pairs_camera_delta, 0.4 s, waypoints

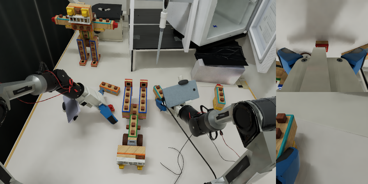R 109 33 864, -34 -29 89, 93 -24 28, 29. L -124 70 839, 41 43 80, -42 -69 59, 29. Camera 705, 5 -66 -75

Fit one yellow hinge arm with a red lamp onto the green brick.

R: position x=+0 y=+0 z=+0 rotation rx=+0.0 ry=+0.0 rz=+0.1 grip=-29 | L: position x=+8 y=-54 z=-62 rotation rx=-12.8 ry=-2.5 rz=-23.5 grip=-29
